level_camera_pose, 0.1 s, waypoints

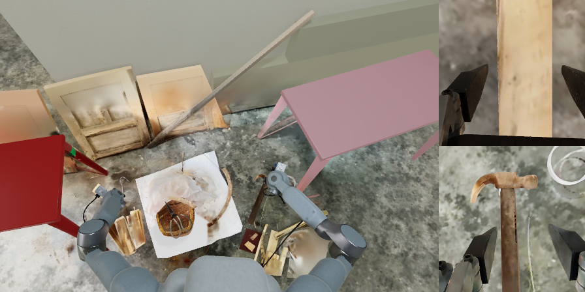R 304 1386 461, 11 96 27, 92 0 -39, 51. L -615 1529 425, -43 86 29, 55 -1 84, 68. Camera 1544, 1 90 44, 100 -2 0
R576846365511596527592500461051 L346882356457586529555499584068

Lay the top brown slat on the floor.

R576846365511596527592500461052 L349874356457586529555500584070
